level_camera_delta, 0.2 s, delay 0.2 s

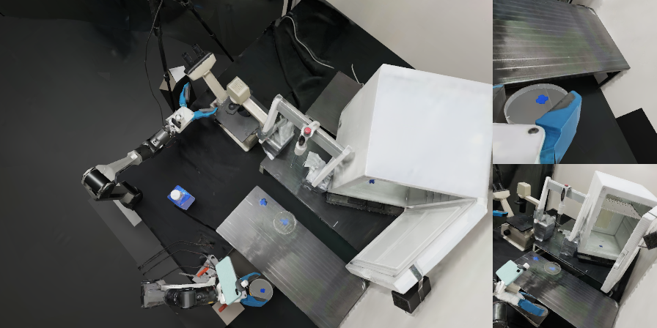R 54 1380 -190, 88 47 0, 25 -47 -84, 88. Camera 1409, 0 98 21, 100 0 0

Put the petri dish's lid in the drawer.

R500520505499496506490
